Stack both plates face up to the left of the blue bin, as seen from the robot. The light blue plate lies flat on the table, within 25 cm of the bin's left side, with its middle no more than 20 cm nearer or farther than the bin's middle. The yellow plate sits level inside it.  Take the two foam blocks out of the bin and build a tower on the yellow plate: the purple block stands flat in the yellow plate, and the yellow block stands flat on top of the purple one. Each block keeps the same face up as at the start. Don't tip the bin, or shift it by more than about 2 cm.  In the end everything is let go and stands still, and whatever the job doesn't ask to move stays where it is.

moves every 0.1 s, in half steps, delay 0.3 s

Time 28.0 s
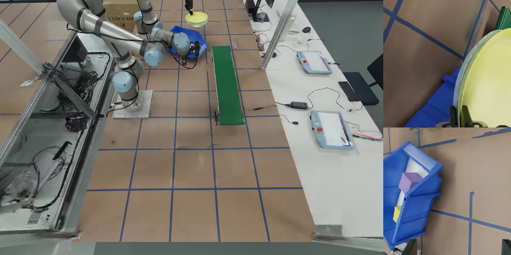C560 R488685498500575567500567425087 L498690640529578444537437432008

L478494538500494500492
L488496517
L494498508
L497498503
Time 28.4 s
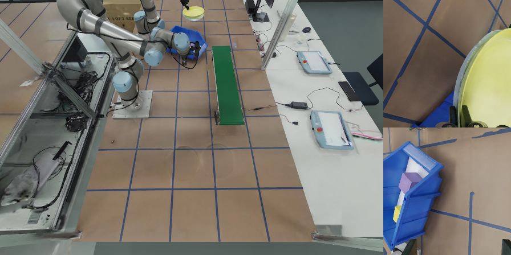C560 R488685498500575567500567425087 L491688655535577446542436435008

hold
hold
hold
hold
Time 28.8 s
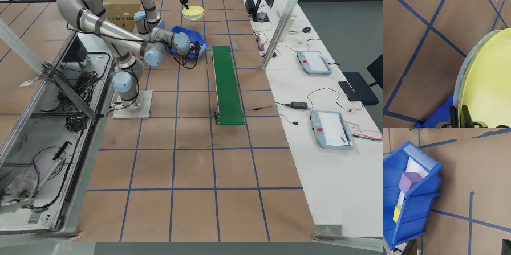C560 R488685498500575567500567425087 L490687656535577447542436436008

L497522513498498498492
L484576549498492498492
L462648587498486498492
L435716611495480497492
L441688591498484498492
L422706581495482497492
L417696560495482497492
L425668542497484497492
